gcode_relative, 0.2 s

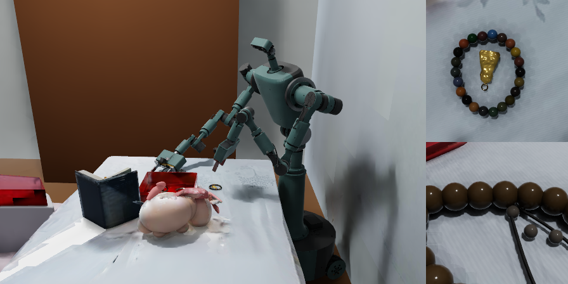R 681 -7 18, 78 43 -46, 49 -87 0, 86. L 429 201 114, 28 -30 -91, -73 -68 0, 72. Camera 1020 1740 837, -32 -88 -34, -94 34 0

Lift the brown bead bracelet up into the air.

T1 G91 G1 X0.3 Y-0.4 Z-4.2 A0.0 B0.1 C-0.1 S85.1
T2 G91 G1 X0.0 Y0.0 Z0.0 A0.0 B0.0 C0.0 S71.9
